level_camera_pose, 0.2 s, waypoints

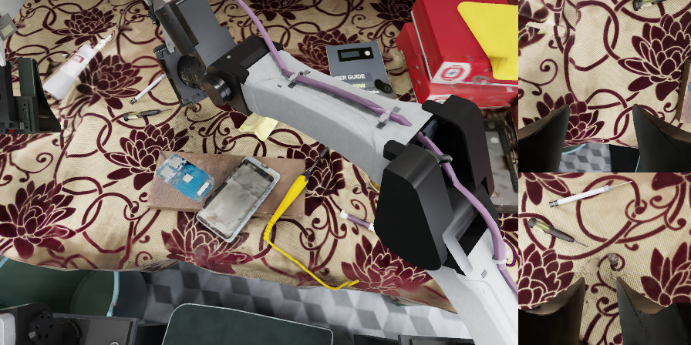R -152 452 396, -54 58 61, 79 9 61, 31. L -367 397 279, 2 83 56, 100 0 -4, 61. Camera 558, -3 90 43, 100 3 0
R462613349446558561579509561031 L408599320502583556600500496061

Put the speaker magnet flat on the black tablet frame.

R459626354436557552565503576030 L408599320502583556600499497060
